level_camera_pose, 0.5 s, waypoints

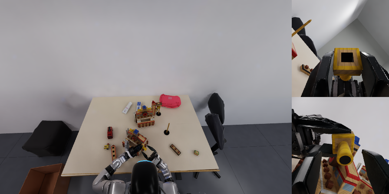R 2 848 300, -76 -41 50, 65 -49 58, 51. L -26 830 321, 83 -37 42, 0 -76 -65, 31. Camera 1004, 0 72 70, 100 -1 0
R501712325424459550565451558051 L494708330583463542500424435031

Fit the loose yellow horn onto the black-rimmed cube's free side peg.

R496709328423460550564450558051 L494708330583463543500424435000
